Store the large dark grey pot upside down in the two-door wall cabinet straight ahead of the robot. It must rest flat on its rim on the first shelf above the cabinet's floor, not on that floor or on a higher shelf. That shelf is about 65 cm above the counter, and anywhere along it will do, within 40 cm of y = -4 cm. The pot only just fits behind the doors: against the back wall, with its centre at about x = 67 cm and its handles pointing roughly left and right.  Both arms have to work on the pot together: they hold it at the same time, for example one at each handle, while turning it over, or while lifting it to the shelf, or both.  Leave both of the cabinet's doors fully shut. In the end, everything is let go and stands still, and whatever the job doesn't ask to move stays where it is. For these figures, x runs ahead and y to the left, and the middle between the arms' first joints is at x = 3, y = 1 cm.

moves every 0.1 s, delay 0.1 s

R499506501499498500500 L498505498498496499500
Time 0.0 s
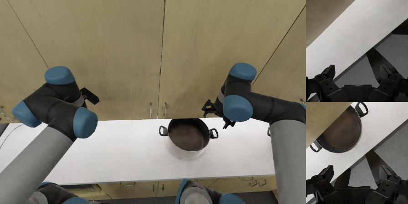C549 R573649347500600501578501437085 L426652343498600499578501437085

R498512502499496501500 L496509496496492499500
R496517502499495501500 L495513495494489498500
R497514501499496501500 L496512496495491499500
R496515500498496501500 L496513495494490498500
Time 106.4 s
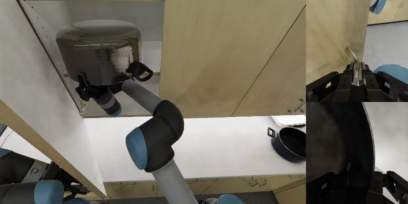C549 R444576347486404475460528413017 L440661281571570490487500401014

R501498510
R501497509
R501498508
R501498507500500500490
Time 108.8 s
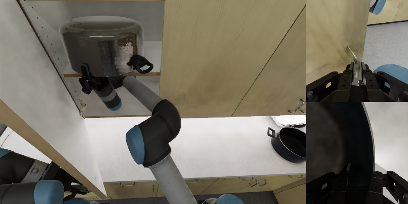C549 R444574357488403477460526412017 L440661281571570490487500401014

hold
R500501500499500500490
R500502501
R500502501
R501501499500500501490
R500502499
R500503500
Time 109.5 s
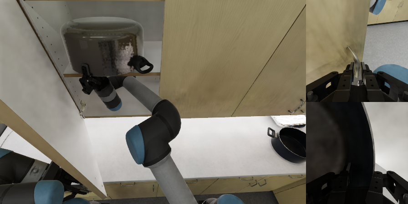C549 R444575357488403478460525412017 L440661281571570490487500401014

R500503500
R500503499499500501490
R500503499
R500502499
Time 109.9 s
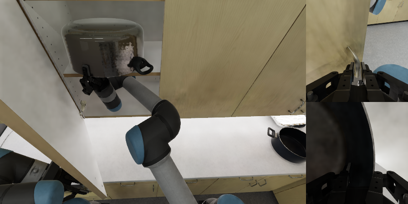C549 R444576357488403479460524412017 L440661281571570490487500401014

R500503500
R500503500
R500504500499500501490
R500503500
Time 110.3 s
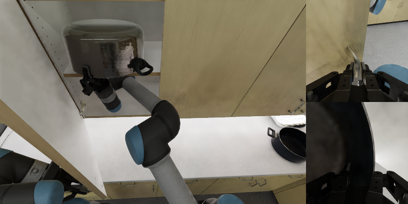C549 R444576358489403479460523412017 L440661281571570490487500401014

R500504500
R499504500
R500504500499500500490
R500503500
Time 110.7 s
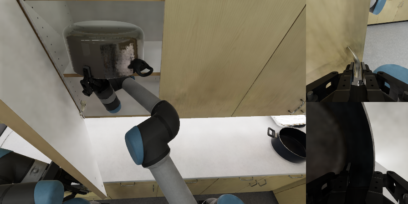C549 R444577358490402480459522411017 L440661281571570490487500401014

R500503499
R500501498
R500502498499500501490
R500502499
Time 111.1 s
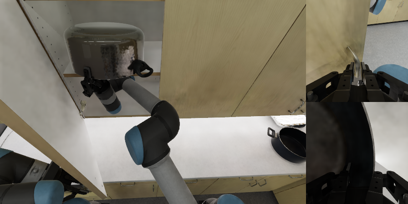C549 R444579358489402481459521411017 L440661281571570490487500401014

R500502499
R500501499
R500502499
R500503499
R500504500499500501490
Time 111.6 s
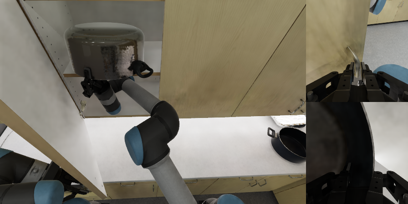C549 R444579358490402482459520411017 L440661281571570490487500401014

R500504501
R499504501
R499504501
R499505501
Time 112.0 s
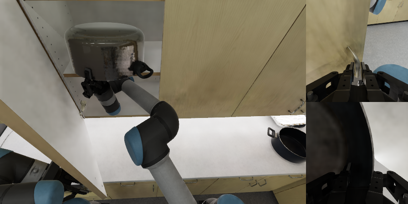C549 R444580358491402483459519411017 L440661281571570490487500401014

R500505501499500501490
R500505501
R499505502
R499504501
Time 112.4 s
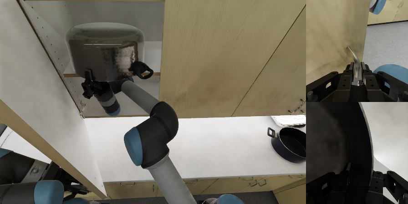C549 R445581358492402483459519411017 L440661281571570490487500401014

R499504501498500500490
R499504501
R500503501
R500502500
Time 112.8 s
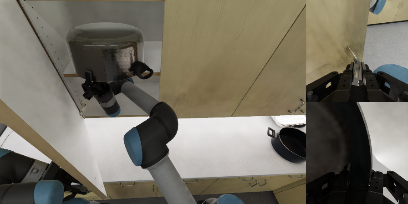C549 R444582359492402485459517411016 L440661281571570490487500401014

R500503500
R500503501499500501490
R500504501
R500504501
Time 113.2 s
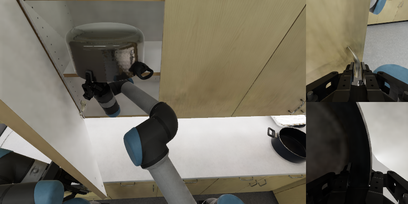C549 R444583359492401485459517411016 L440661281571570490487500401014

R499504501
R499504502498500500490
R499505502
R500505501
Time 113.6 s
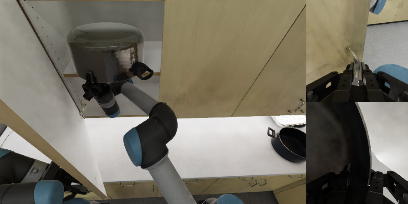C549 R444584359493401486459516410016 L440661281571570490487500401014

R500503500
R500503501
R500503501499500501490
R500503501
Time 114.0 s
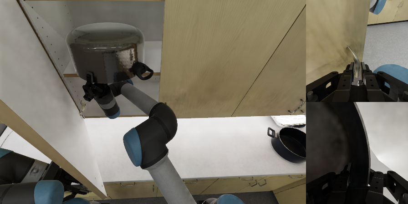C549 R444585359493401487459515410016 L440661281571570490487500401014

R500504501
R499504501499500500490
R499505501
R499505501498500501490
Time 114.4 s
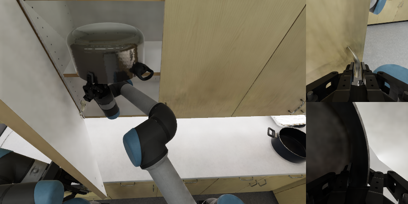C549 R445586360494401487458514410015 L440661281571570490487500401014

R500505501
R499505502
R499505502
R499505502
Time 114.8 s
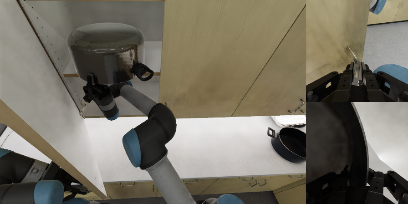C549 R445587360495401488458513410015 L440661281571570490487500401014

R500504501498500500490
R500504502
R500504502
R500503501
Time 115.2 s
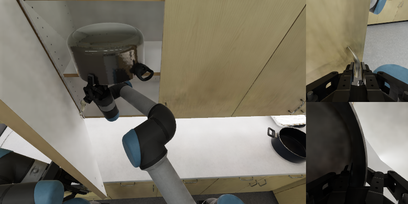C549 R444588360495401490458511410015 L440661281571570490487500401014

R500504501
R500504501499500501490
R500504501
R500504501
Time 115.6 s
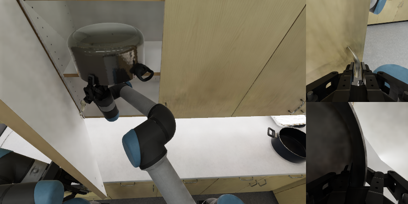C549 R445588360495401490458511410015 L440661281571570490487500401014

R500505501
R499504501
R499504502498500500490
R499504502
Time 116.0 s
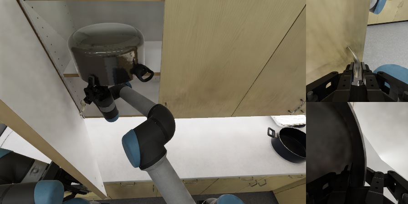C549 R445589360496401490458511410014 L440661281571570490487500401014

R500505502
R500503501
R500504501
R500504501499500501490
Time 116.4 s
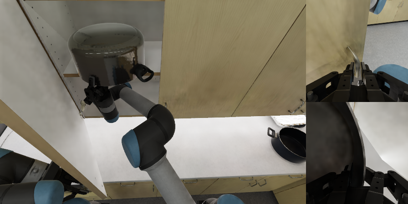C549 R445590361496400491458509410014 L440661281571570490487500401014

R500505502
R499505502
R499505502498500500490
R499504501
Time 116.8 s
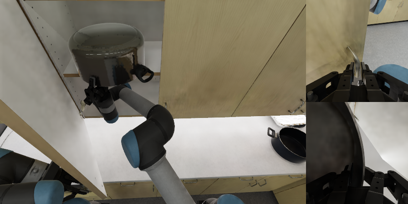C549 R445591361497400492458508410014 L440661281571570490487500401014

R500504501
hold
R500503500
R500503500
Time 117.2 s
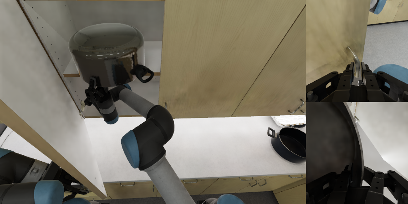C549 R445592361497400493458507410013 L440661281571570490487500401014

R500503500
R499503500
R499504500
R499504500
R500505500
R499505500
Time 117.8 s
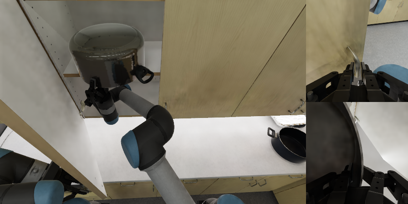C549 R445593361497400493458507410013 L440661281571570490487500401014

R499505500
R499504501
R499504501
R499505501
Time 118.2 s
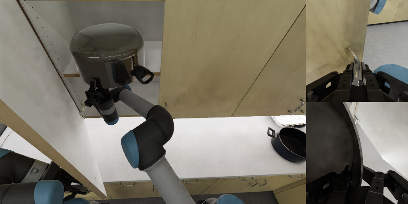C549 R445594361497400493458507410013 L440661281571570490487500401014

R500505501
R500505500
R499506501
R499505501
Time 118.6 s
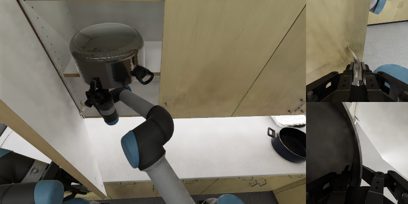C549 R445595361497400493458507410013 L440661281571570490487500401014

R499504501
R500500500
hold
hold
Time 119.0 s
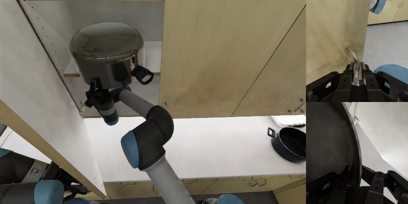C549 R445595361497400493458507410013 L440661281571570490487500401014

hold
hold
R500501500500500500540
R500501500500500500540
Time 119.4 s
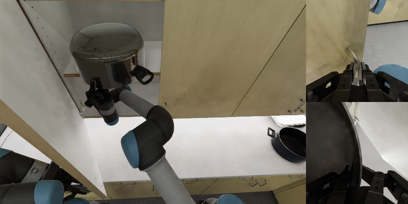C549 R445595361497400494458507410013 L440661281571570490487500401014

R500501500500500500540
R500501500500500500532
R500501500500500500520
R500501500500500500508
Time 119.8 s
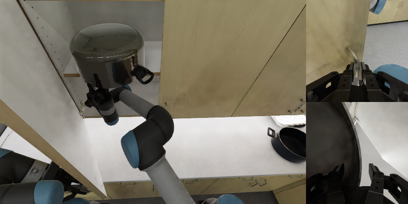C549 R445594361497400493458507410051 L440661281571570490487500401014

hold
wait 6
R500503502493497501500
R500504503486495501500
R500506503481493501500
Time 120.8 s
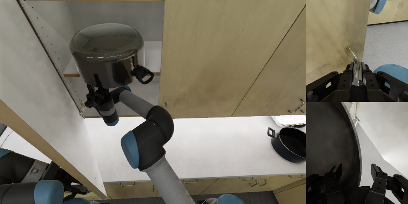C549 R445596362497400498459503409055 L440661281571570490487500401014

R501504501481493501500
R501505501481493500500
R501506501481493500500
R500507500482493498500
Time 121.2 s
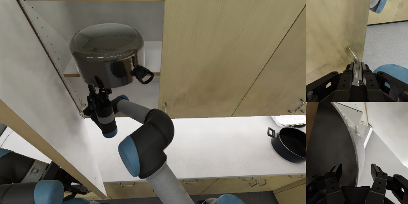C549 R445599363496403522467480408055 L440661281571570490487500401014

R500508499482493497500
R500510498484493496500
R499511497486493496500
R499510496489494496500
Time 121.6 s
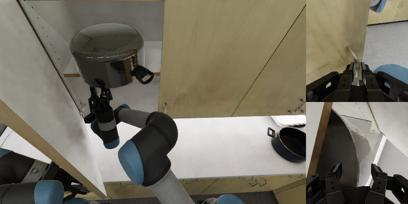C549 R445604363489410542473462412055 L440661281571570490487500401014

R499509495491494497489
R499510494493495498489
R499511494493494499490
R499512494494494499500
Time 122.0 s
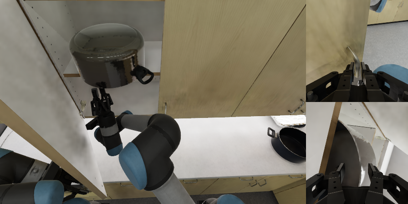C549 R444609362482416551477453415044 L440661281571570490487500401014

R499508495495495499500
R504503492493495500490
R509498490491494501490
R513497488489493501492
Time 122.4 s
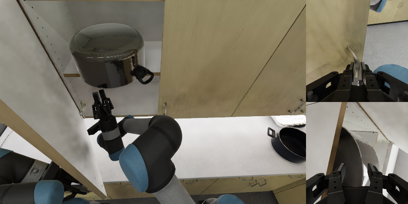C549 R444614360477421557482446418038 L440661281571570490487500401014

R508497492493496501500
R508494492493497501491
R509491491493498502491
R512489489491496503492
